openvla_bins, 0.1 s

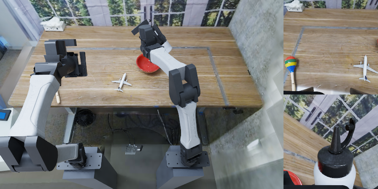R 102 -300 936, 29 -61 74, 73 -35 -58, 58. L -293 -101 764, -3 -30 95, 100 -3 3, 73. Camera 835, 1 -54 -84

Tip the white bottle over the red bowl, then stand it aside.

126 127 128 121 141 121 61 128 128 128 128 128 128 252
